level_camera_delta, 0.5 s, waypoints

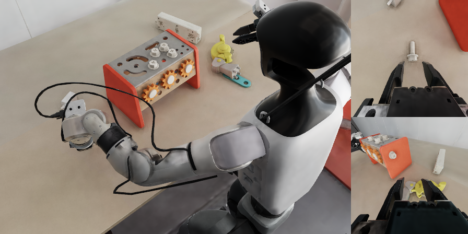R 190 651 841, -91 40 7, 11 8 99, 38. L -236 733 504, -12 88 46, 96 0 26, 39. Camera 780, 0 78 62, 100 0 0

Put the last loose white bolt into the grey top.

R500500500500500500501 L498526506502500501501
